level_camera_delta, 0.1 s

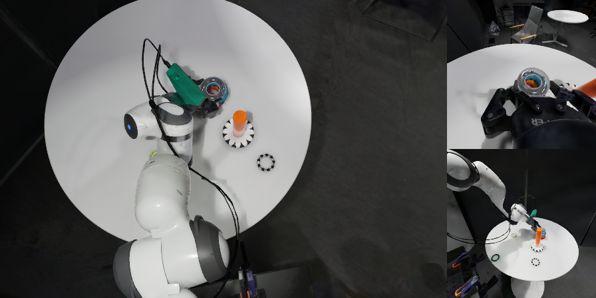R -49 1201 460, 59 61 53, 66 1 -75, 83. Camera 1294, -1 98 22, 100 1 0

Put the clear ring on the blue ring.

R499504503499500500460
